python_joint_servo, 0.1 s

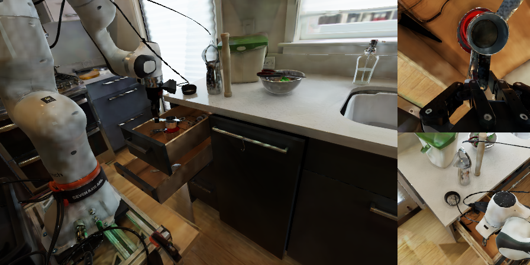R joints 4 6 18 -143 10 145 -123, 415 191 -40, -10 10 -99, -70 -72 0, 18. Camera -64 -567 365, 61 61 -51, 65 -75 -13
arm.servo_j([0.064, 0.096, 0.322, -2.491, 0.176, 2.539, -2.140])
arm.gripper.move(0.018)

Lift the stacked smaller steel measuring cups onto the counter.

arm.servo_j([0.064, 0.101, 0.321, -2.485, 0.175, 2.543, -2.139])
arm.gripper.move(0.000)
